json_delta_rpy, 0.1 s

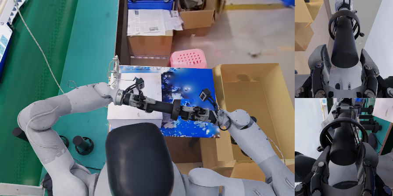R 321 -188 324, 19 98 4, 1 4 -100, 52. L 351 -56 330, -22 -98 -3, 0 -3 100, 61. Camera -37 -38 1181, 44 1 -90, 0 -100 -1

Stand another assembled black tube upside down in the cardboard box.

{"right": {"position": {"x": -4.4, "y": -16.5, "z": -1.0}, "rotation": {"roll": -0.6, "pitch": 0.8, "yaw": -0.3}, "grip": 0.25}, "left": {"position": {"x": 1.6, "y": 12.6, "z": 0.6}, "rotation": {"roll": 0.0, "pitch": 0.0, "yaw": -0.2}}}
